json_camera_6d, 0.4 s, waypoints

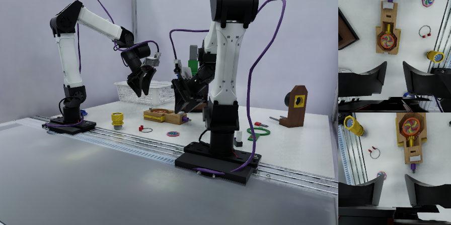R 50 -15 926, -62 55 56, 65 -5 76, 65. L -113 -88 1062, 51 86 -8, -48 20 -86, 50. Camera 284, 0 -97 -23
{"right": {"position": [0.050, -0.015, 0.926], "rotation": [-0.449, -0.831, 0.328, 0.647, -0.050, 0.761], "gripper": 0.065}, "left": {"position": [-0.113, -0.088, 1.062], "rotation": [0.719, -0.469, -0.513, -0.476, 0.205, -0.855], "gripper": 0.050}}

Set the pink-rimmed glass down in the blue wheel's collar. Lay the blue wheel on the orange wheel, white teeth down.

{"right": {"position": [0.044, -0.009, 0.892], "rotation": [-0.540, -0.654, 0.531, 0.746, -0.080, 0.661], "gripper": 0.081}, "left": {"position": [-0.205, -0.093, 1.072], "rotation": [0.840, -0.311, -0.445, -0.410, 0.173, -0.896], "gripper": 0.064}}
